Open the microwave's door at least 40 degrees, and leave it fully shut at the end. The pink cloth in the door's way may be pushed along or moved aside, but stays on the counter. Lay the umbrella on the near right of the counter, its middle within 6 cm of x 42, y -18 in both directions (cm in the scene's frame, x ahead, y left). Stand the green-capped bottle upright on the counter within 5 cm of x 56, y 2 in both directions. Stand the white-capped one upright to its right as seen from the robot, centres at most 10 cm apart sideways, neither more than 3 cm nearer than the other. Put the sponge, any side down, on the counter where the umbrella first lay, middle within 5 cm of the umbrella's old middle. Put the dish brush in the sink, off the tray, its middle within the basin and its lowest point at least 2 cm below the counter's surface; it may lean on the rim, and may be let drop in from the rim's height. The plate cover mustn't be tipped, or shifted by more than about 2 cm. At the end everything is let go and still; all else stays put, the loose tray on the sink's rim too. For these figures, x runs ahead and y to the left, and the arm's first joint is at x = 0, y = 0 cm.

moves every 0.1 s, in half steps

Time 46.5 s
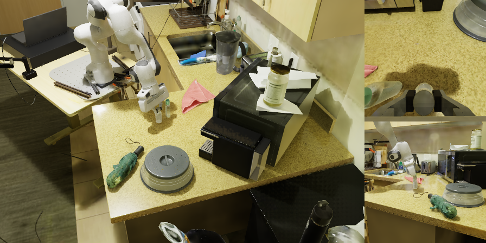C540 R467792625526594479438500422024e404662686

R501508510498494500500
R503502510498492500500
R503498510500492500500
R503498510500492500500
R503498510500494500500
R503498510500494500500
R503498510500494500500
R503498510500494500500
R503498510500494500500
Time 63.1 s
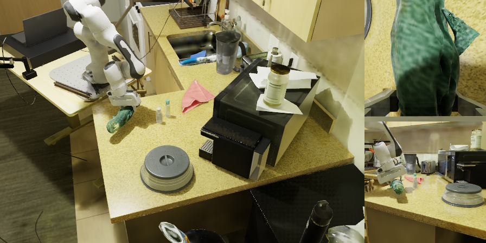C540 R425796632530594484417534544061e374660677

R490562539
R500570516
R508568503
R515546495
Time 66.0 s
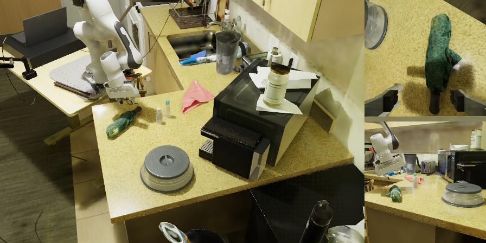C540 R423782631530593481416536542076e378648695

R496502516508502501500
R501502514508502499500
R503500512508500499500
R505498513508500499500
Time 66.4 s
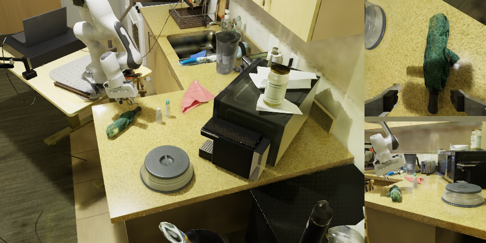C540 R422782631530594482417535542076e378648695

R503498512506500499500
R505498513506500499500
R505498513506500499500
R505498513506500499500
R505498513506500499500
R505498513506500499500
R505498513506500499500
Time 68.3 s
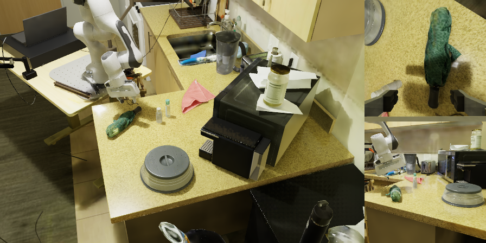C540 R425782633530594485415534541076e380647697

R572502522496474502500e528506497
R592502526494466503500e535510496
R610504529492460503500e543512494
R625506539490456501500e551516493
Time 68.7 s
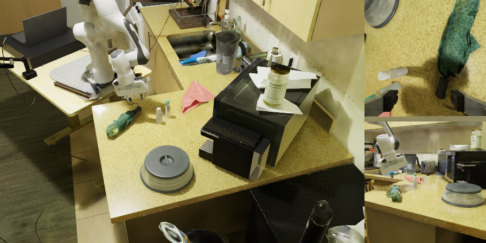C540 R438782639531594488409533524076e385647699

R640510551490450501500e559520492
R650514562488444503500e567524493
R657520575486438503500e573528494
R660524589484436502500e581532498
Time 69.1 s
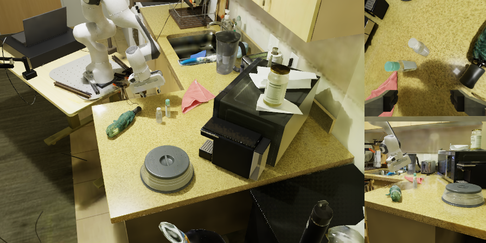C540 R459781652532594493405532494076e393648702

R664526605484434502500e586534505
R664528622480430500500e591536515
R660530639480430500500e596538528
R655530655478428498500e597540538
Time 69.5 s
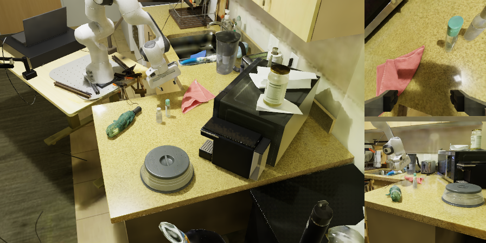C540 R482782674533594498414529458076e404651708

R647530668476424498500e593540550
R636530681476424496500e590542562
R625532692477424494500e585542571
R610532700477426492500e580542581
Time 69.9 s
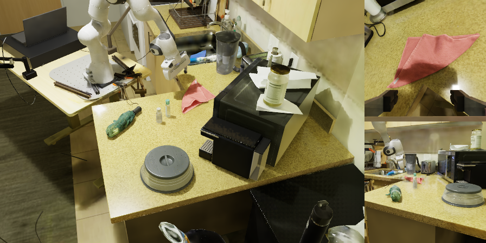C540 R500783706534594502438524425076e413653719

R595532705475424491500e571542588
R581532707475424489500e563542593
R565530708477428488500e554542596
R551528704479432488500e544542599
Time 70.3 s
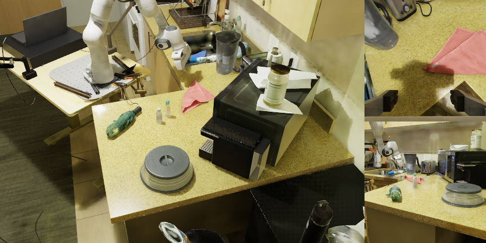C540 R509785740535594506473516405076e419657734

R538528699479434486500e536542598
R527526690481438486500e528540595
R516526677483444486500e521540591
R509526662485448486500e515538584
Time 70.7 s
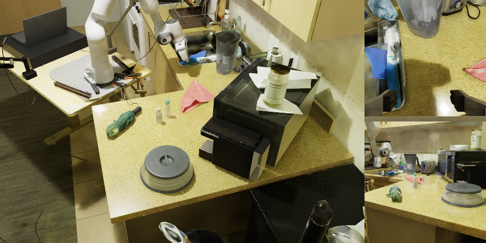C540 R509786771536593509506508400076e420659748

R505524643487454487500e512536578
R503524623489460487500e511536568
R504524601491466487500e510534557
R506522575495474489500e511530545
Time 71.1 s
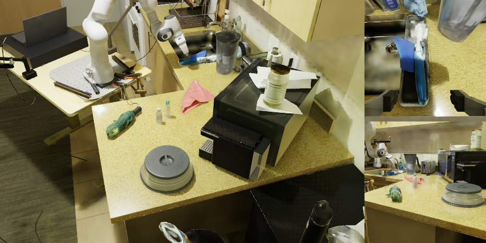C540 R506786790537592512527502404076e418661757

R513522548497484490500e515528532
R518520524499490492500e518526520
R523520508499494492500
R524520502499496494500
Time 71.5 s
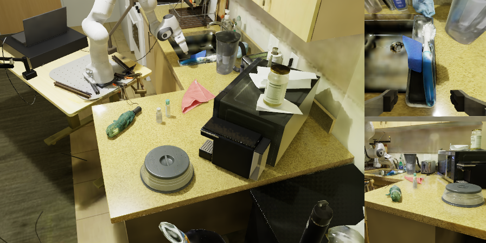C540 R505786795538592513531501405076e418661759

R524518502499496494500
R522518504499496494500
R519518506501496494500
R519520506501496494500
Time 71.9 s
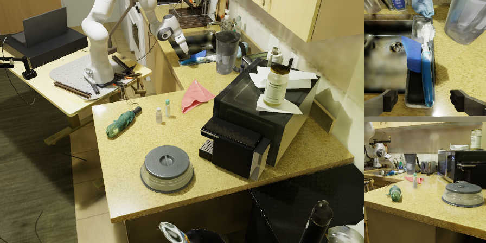C540 R505786794538592513531501405076e418662760

R519520506501496494500
R519520506501496494500
R519520506501496494500
R519518506501496494500
R519518506501496494500
R517518506500496496500
R516516504
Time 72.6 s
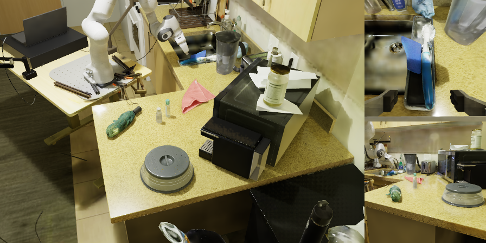C540 R506787794539591513531500405076e418662760

R514512503
R514512503
R514510503
R514510503
R512512503
R512512503
R512512503
R512512503
R512512503
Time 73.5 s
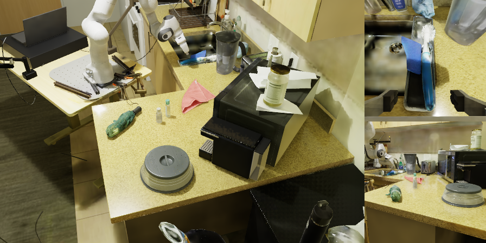C540 R506788795539591513531500405076e419663760

R512510503
R510508501
R506504501
hold
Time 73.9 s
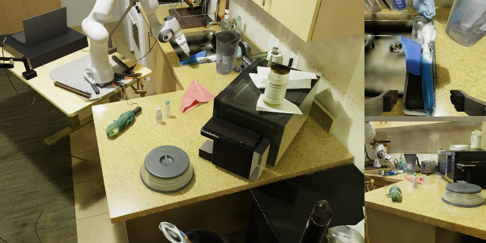C540 R507789795540591513532500405076e420664761

hold
hold
hold
R505526490500498500474
R510554483500498500474
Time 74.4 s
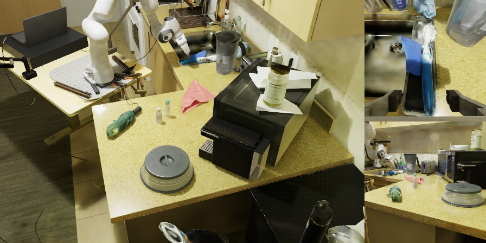C540 R508790795540591514533500406053e421665760

R510552485500498500486
R517562492500498500508
R522560500
R523556508
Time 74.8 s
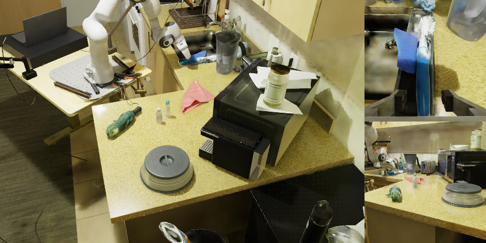C540 R509798792540591514533500406050e426670761

R521542508
R519536508
R517530508
R517526508
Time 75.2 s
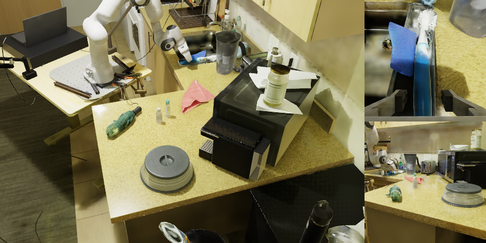C540 R511804793540591514533500406050e430676762

R515522508
R514520505
R514520505
R512520505
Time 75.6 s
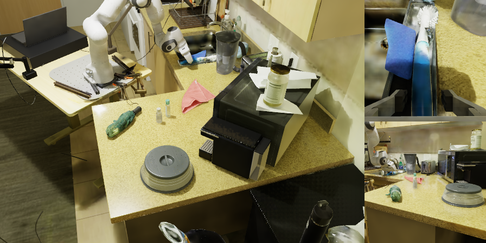C540 R513807794540591514533500406050e431678762

R510514505
R508510505
R506504503
R504500502
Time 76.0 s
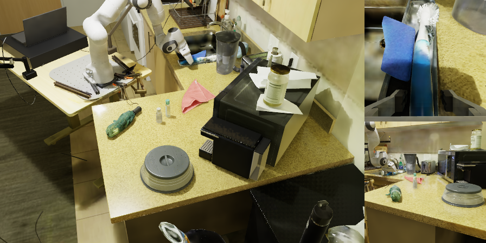C540 R514808794540591514533500406050e432680763

hold
hold
R500498502
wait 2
R500498500500500500460
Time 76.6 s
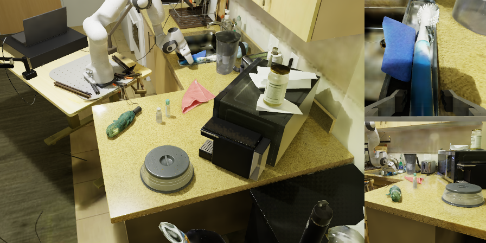C540 R514808794540591514534500406042e432680763

R500498500500500500460
R500498500500500500466
R500498500500500500470
R500498500500500500470
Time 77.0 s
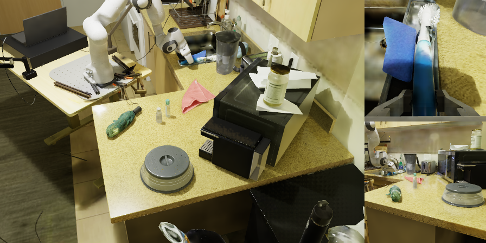C540 R514808794540591514534500406031e432680763

R500498500500500500470
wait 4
R503482494500506498490
R503468488502512496490
R505438486503512492490
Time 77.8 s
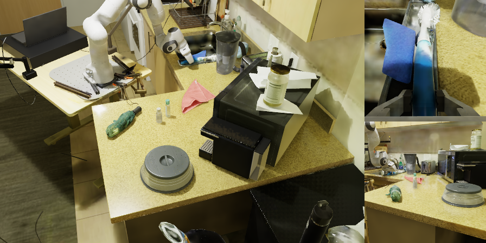C540 R515807794541590514533500406031e432679762

R501412488503510490490
R492396499503506490490
R481390508503504490490
R472418537500496498490
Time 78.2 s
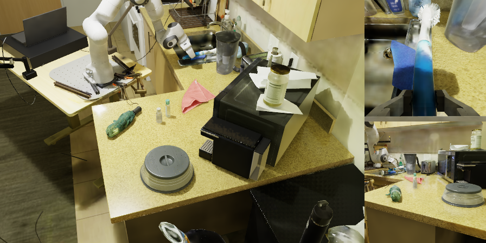C540 R518795795547587516533500406031e428674762

R466450561498490504490
R462480578495486510490
R465498589495482512490
R472504594495480512490
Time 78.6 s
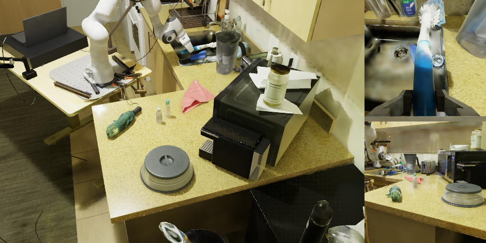C540 R513791806543588519540500408031e424671764

R482504595493478511490
R488506593491478511490
R492510596491476511490
R494520598489476513490
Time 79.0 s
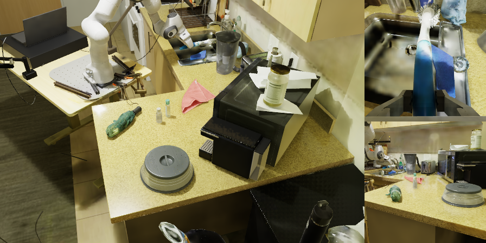C540 R510791820537591521549500413031e424672767

R494528598488476517490
R499546586481478526490
R504560575477480532490
R509550551479486526490
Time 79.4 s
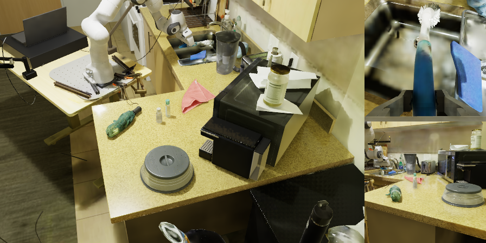C540 R509796832523596517557500418031e426677770

R514554538479490526490
R511554527477492526490
R510552523477492528490
R508540523484492520490
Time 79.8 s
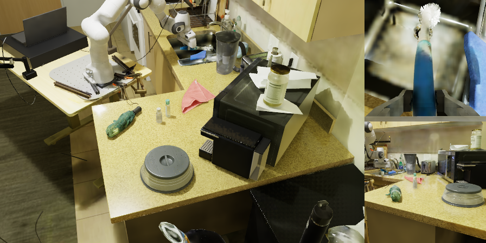C540 R510802834510599507560500420031e429684773

R505534525486494517490
R504530523488494515490
R502526522488494517490
R500524520488494515490
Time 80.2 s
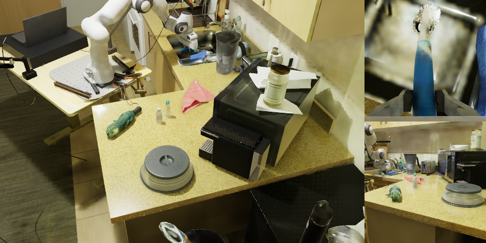C540 R511806835503600502560500420031e431690774

R500524520488494515490
R500524520490494515490
R498522520490494515490
R498516520493494511490
